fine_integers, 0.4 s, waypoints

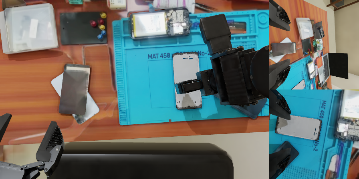R 333 -157 30, 2 3 -100, 23 -97 -2, 82. L 260 224 199, 79 -15 -59, -17 -99 2, 82. Camera 298 21 703, 2 0 -100, 0 -100 0
33315,-15678,2978,-30939,-3639,-387,8240,26031,22427,19879,27165,-2215,13689,8240

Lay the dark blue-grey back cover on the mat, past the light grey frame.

31371,-21859,3054,-28880,-10349,-1844,8236,26031,22427,19879,27165,-2215,13689,8240
